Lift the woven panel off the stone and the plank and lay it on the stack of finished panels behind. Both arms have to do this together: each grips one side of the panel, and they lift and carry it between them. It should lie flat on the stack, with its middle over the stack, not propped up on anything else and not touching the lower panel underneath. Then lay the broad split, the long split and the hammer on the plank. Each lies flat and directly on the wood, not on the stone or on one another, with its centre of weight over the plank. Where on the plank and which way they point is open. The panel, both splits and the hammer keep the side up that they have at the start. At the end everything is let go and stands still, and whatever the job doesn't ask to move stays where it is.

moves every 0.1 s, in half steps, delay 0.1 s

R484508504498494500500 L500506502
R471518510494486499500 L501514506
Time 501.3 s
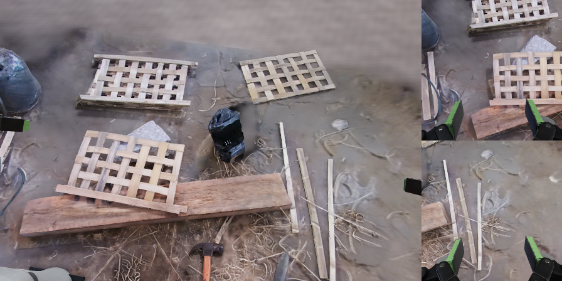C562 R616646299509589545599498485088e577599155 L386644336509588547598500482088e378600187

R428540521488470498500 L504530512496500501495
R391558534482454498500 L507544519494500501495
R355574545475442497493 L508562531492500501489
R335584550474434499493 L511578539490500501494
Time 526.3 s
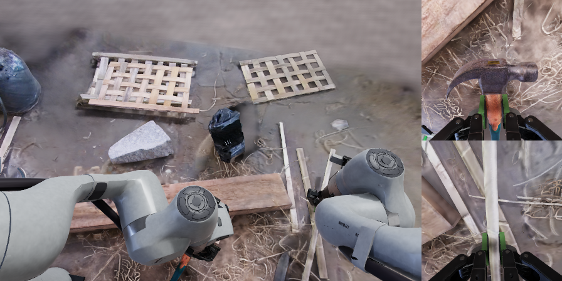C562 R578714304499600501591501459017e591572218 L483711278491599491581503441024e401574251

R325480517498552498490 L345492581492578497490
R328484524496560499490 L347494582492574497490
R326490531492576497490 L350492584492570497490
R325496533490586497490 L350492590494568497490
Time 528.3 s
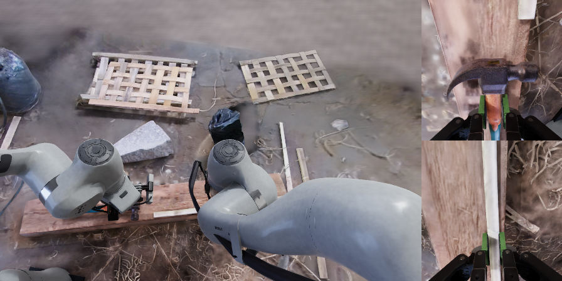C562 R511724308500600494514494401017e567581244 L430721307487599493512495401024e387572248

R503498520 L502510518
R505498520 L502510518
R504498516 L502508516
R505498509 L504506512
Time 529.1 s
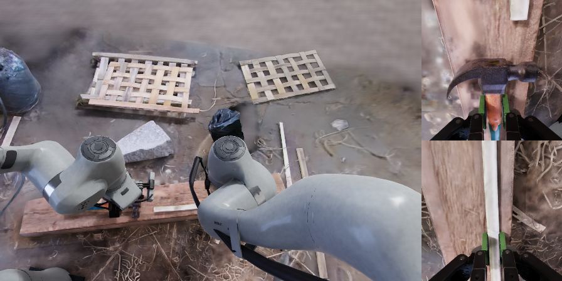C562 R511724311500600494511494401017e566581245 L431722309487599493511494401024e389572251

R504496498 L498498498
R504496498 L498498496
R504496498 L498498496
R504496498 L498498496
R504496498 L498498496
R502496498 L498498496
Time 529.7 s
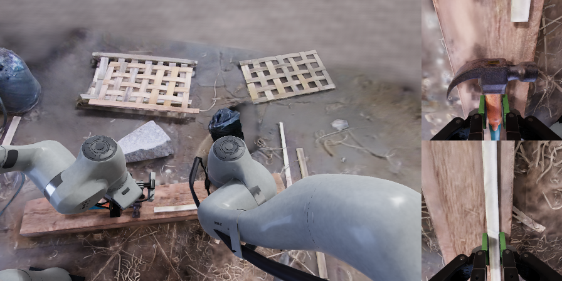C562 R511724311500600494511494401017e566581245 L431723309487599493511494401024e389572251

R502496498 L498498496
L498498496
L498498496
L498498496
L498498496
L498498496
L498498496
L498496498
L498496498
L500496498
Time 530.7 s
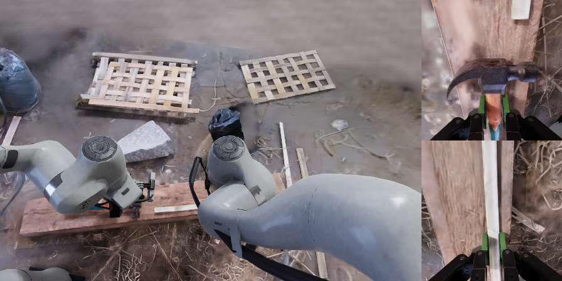C562 R511724311500600494511494401017e566581245 L431723309486599492511494401024e389572251

L500496500
hold
hold
hold
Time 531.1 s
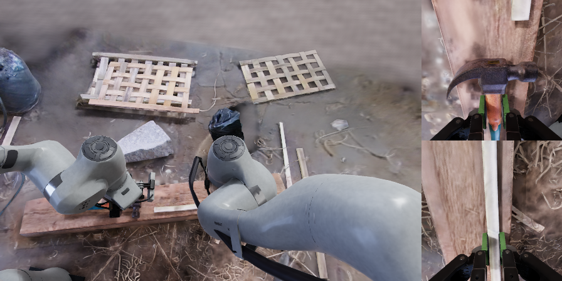C562 R511724311500600494511494401017e566581245 L431722309486599493511494401024e389572251

hold
hold
hold
hold
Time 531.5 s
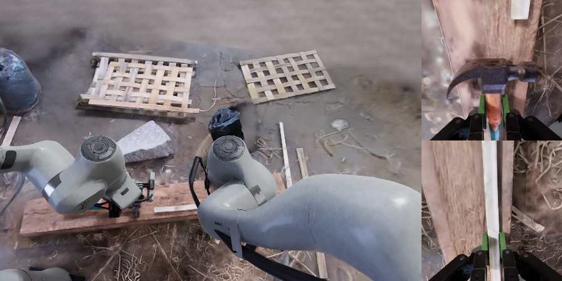C562 R511724311500600494511494401017e566581245 L431722309486599493511494401024e389572250

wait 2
R500498502500500500516 L500500500498500500516
R500498502500500500516 L500500500498500500516
R500498502500500500516 L502498500498500500516
R500496500500500500508 L502496500500500498510
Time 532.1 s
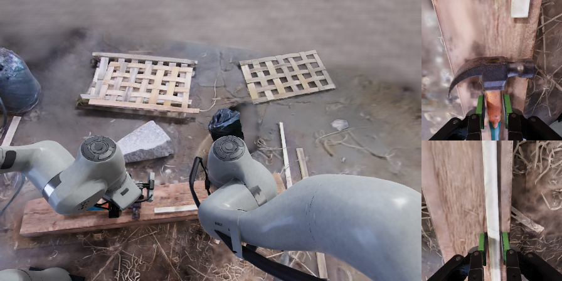C562 R511724311500600494511494401033e567581245 L431722309486599493511494401040e388572250

R500478500 L502476500
R500458500 L502456498
R508418499 L496414501
R516386500 L495376505
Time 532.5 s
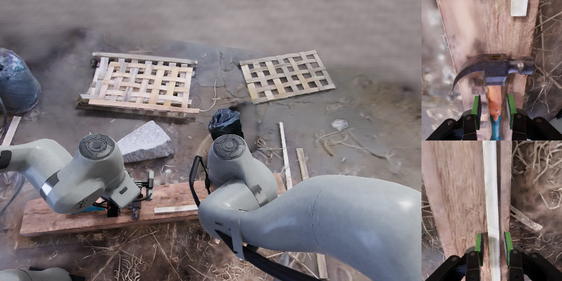C562 R512720311501600494511494401033e569579241 L430717309486599492511494401039e385573244

R553390501500472502500 L481360512
R583408501502446504500 L472358520
R627454502501418506505 L468388518
R659492498501404506505 L470420518
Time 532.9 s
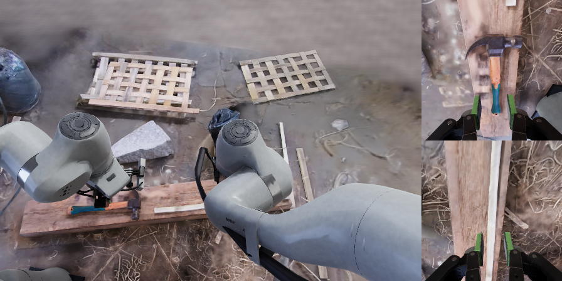C562 R521705312502600496531496405033e576575232 L426697311486599493511494401039e375574231

R679514497501396506507 L480460515
R681520499503394508500 L491486511
R678520503505394507505 L497502510
R676516503507394507500 L501506510
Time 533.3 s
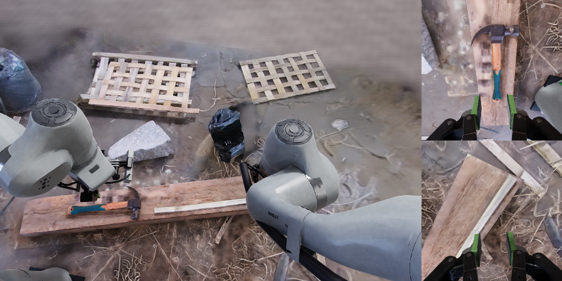C562 R550707312502600495575495434040e583573225 L424691311488599494511495401039e370577225

R672520504507394507505 L501506510
R670526506507396507500 L501506510
R642540508507406507500 L501506510
R614552509507416505500 L501506510
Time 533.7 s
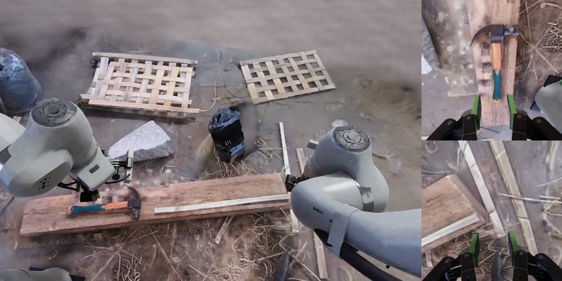C562 R576711311501600498598499479045e588573222 L424691311488599494511495401039e371577225

R570558511506444503500 L501506510
R538562513504466499500 L501506510
R516550516502484500500 L501504508
R509538519502490498500 L501502506
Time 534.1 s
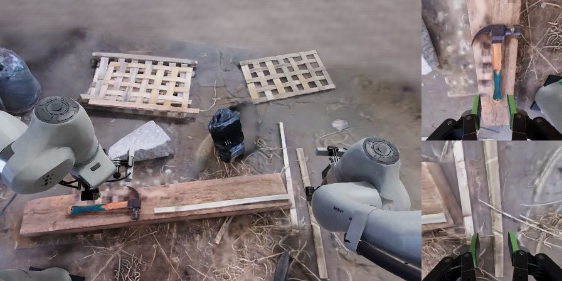C562 R585717310499600500600501501045e590573224 L424692312487599492511493401039e372576227

R507524521502494500500
R505516522
R503510522
R503510522
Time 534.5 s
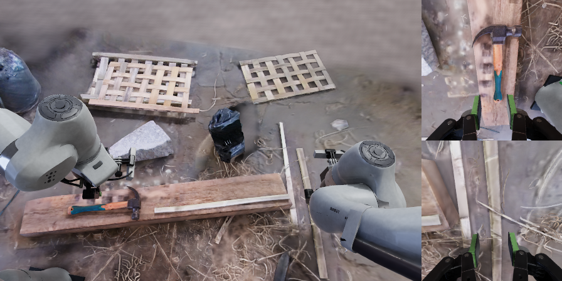C562 R585719310500600500600500502045e589573226 L424692313487599491511493401039e373575228

R504510518
R502510516
R500506512
R495502509
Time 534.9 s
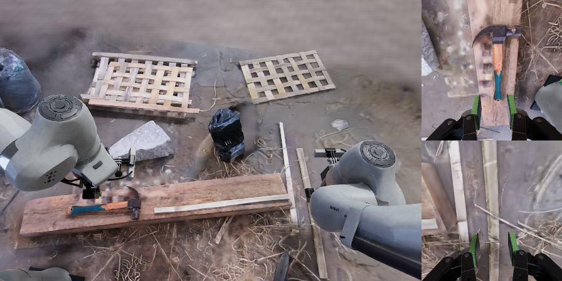C562 R586720312500600501600500504045e589573228 L424692313487599492511493401039e373575228

R493500505
R494498501
R498496496
R499496496
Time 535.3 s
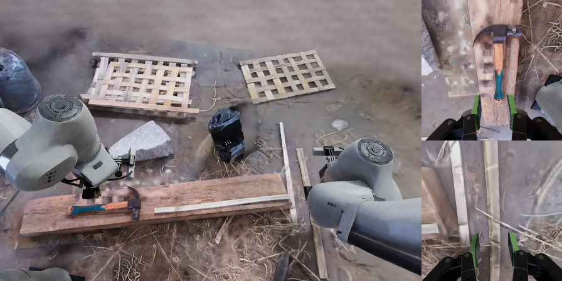C562 R585721313500600500600500503045e588574230 L424692313487599492511493401039e373575228

R499496496
R499496496 L499498496
R499496496 L499500496
R499496496 L498500496
R499496496 L497502494
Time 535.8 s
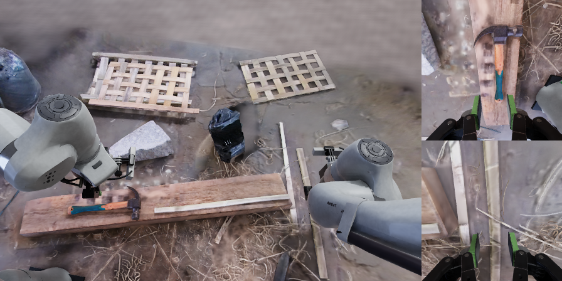C562 R586721313500600500600500503045e588574230 L424691313487599493511494401039e372576228

R499496496 L497502494
R499496496 L499502496
R499496496
R499496496
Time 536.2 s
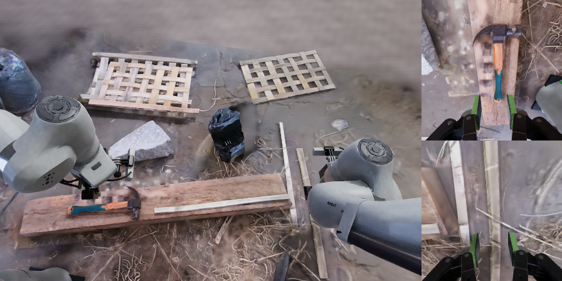C562 R586721313500600500600500503045e588574230 L424692313487599493511494401039e372576227

R499496496
R499496496
R501518496
R501540496
R501566496498500498500
R504590499
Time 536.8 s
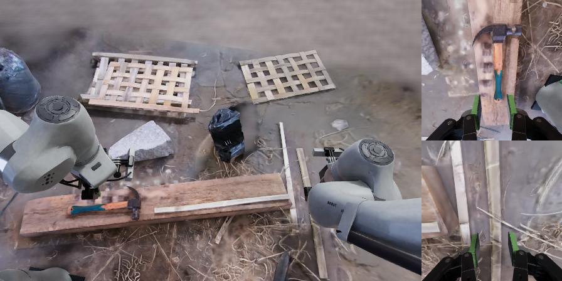C562 R585722312498600500600502503045e588574232 L424692313487599493511494401039e372576227

R504592503
R503588508
R499570508
R498554512
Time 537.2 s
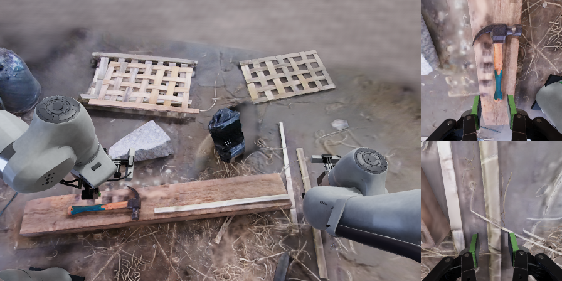C562 R586732310499600499600501503045e586576239 L424692313487599493511494401039e372576227

R496542517
R496538519
R498532516
R500530516
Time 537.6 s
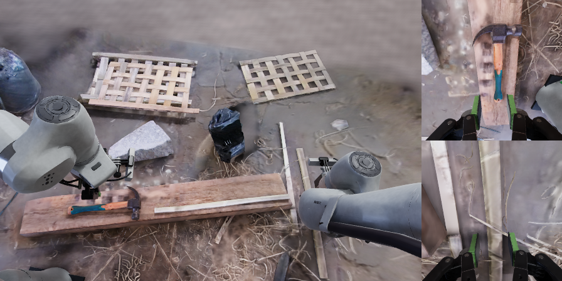C562 R586734310499600499600501503045e584577243 L424692313487599493511494401039e372576227

R500526516
R500524516
R500524516
R500524514
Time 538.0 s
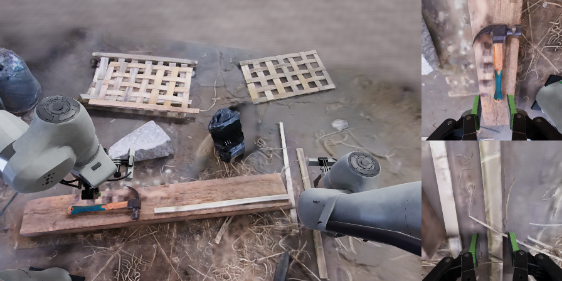C562 R586735311499600499600501503045e584578244 L424692313487599493511494401039e372576227

R502524512502500498493
R503520508500500498493
R504512503500500498484
R504504501500500500491
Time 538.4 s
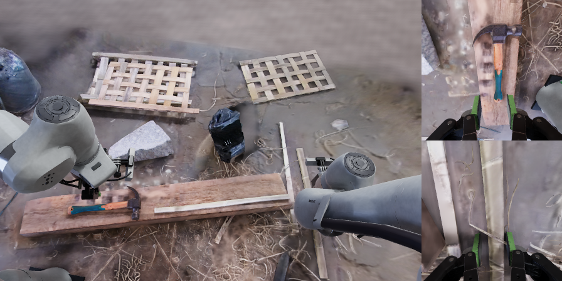C562 R585738312500600500600500503038e583579247 L424692313487599493511494401039e372576227

R502500500500500500483
R499502494500500500491
R499502494500500500471
R497502494500500500472
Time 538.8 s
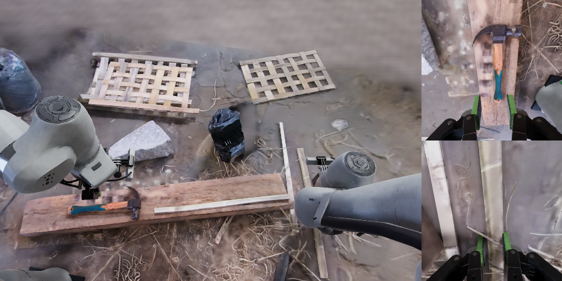C562 R586738313500600500600500503028e583579247 L424692312487599493511494401039e372576227

R497502494500500500472
R497502494
R497502494
R497502494
R497502494
R497502494
R497502494
R497502494
R499480494
R499460496500502500490
R494416497500508500490
R485372496500514500490
R451348498500540500490
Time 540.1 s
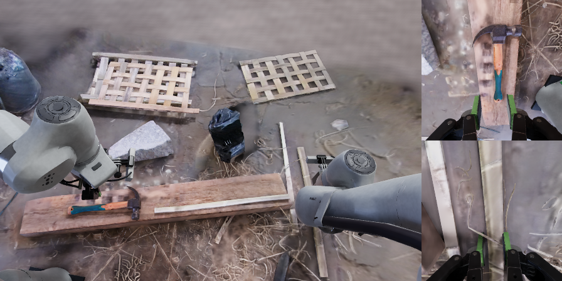C562 R586734315500600499600500501028e584578243 L424692312487599493511494401039e372576227

R419340496502564500490
R374372496502578500490
R342412498500584498490
R327450502499584496490
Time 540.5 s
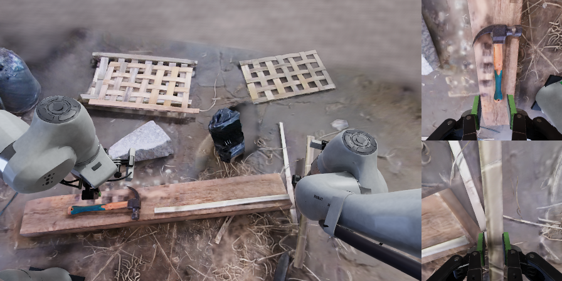C562 R570715317498600501594502466028e585574231 L424691313487599493511494401039e372576227

R321476507498584496490
R322488513496588497490
R325496519491594495490
R326502525489596495490
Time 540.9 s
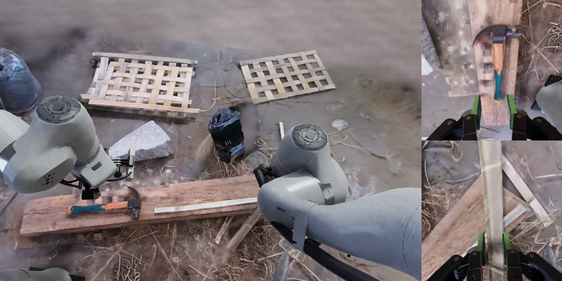C562 R542712318499600501571501429028e579575233 L424691313487599493511494401039e372576227

R326504529487596496490
R344508528489586495490
R362512526489578495490
R408524520491564495490
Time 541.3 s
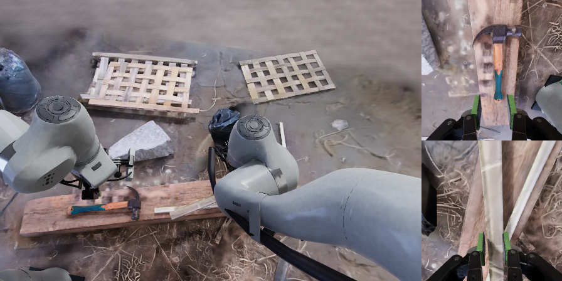C562 R517714321499600497534497406028e570579243 L424691313487599493511494401039e372576227

R445534515493552495490
R479536509495534495490
R497532504497522494490
R503520506499514496490
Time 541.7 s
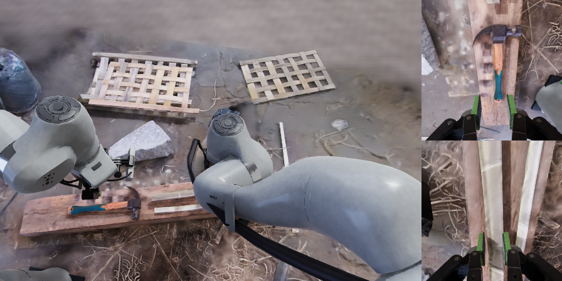C562 R510722323500600493516493401028e565584250 L424691313487599493511494401039e372576227

R503510506502510498490
R503504506504508498490
R505502505504506498490
R504496503504506498490
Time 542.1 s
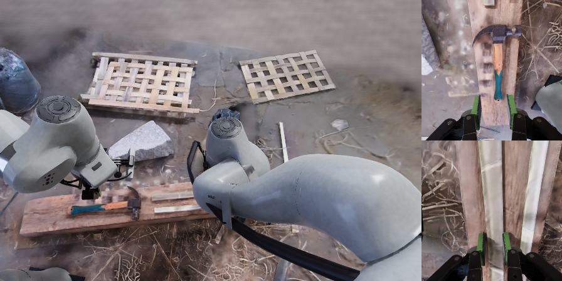C562 R509725323499600493514493401028e563586252 L424692313487599493511494401039e372576227

R504496503504506498490
R506496503504506498490
R506496501501506496490
R506496501501506496490
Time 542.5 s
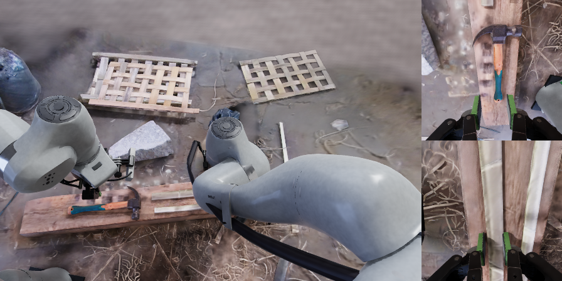C562 R509725323499600493514493401028e563586252 L424692313487599493511494401039e372576227

R506496501501506496490
R506496501
R506496501
R506496499
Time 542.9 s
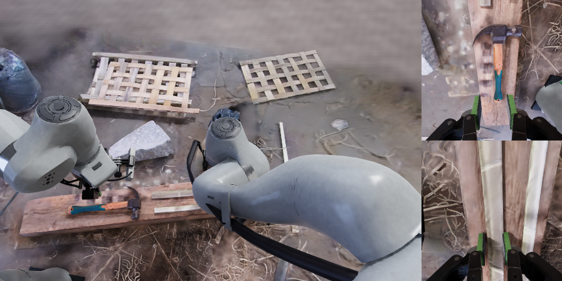C562 R509725323500600494511494401028e563586252 L424692313487599493511494401039e372576227

R506494499502500498516
R506494499502500498516
R506492499502498498516
R506492499500498498509
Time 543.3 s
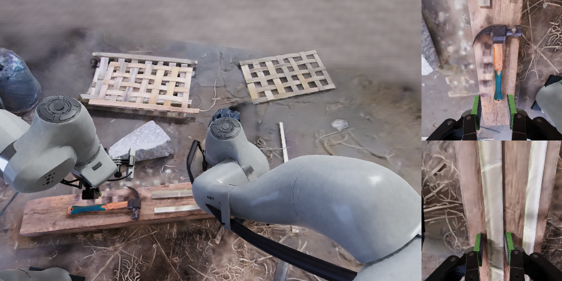C562 R509725323500600494511494401044e562586252 L424692313487599493511494401039e372576227

R506470499
R506448499
R508402499
R512360498
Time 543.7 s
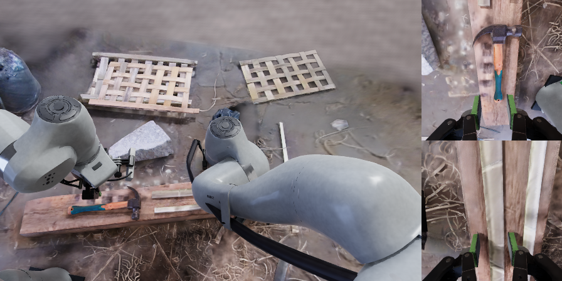C562 R509723324500600493511493401044e564584250 L424692313487599493511494401039e372576227

R524338501
R536334501
R542366499
R542398499
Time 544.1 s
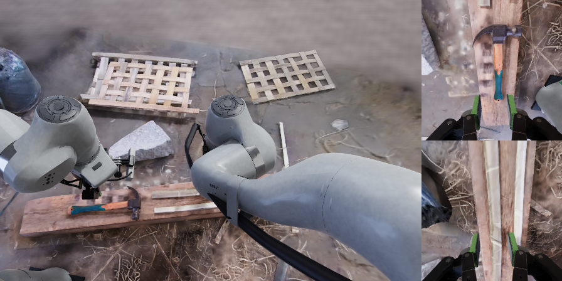C562 R511702325500600494510494401044e569580243 L424692313487599493511494401039e372576227

R534440498
R524468497
R518484496
R514490496500494498500
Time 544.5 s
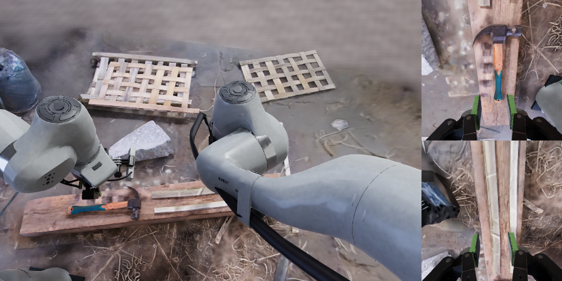C562 R514695326500600494509494401044e572577239 L424692313487599493511494401039e372576227

R514490496500494500500
R514490496500494500500
R514490496
R511490494
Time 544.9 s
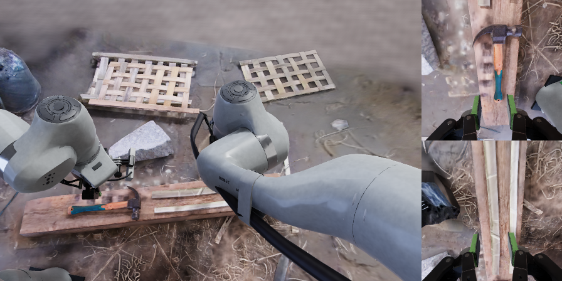C562 R515695326500600494511494401044e572577238 L424692313487599493511494401039e372576227

R505490493
R501492492
R501498492
R501502494
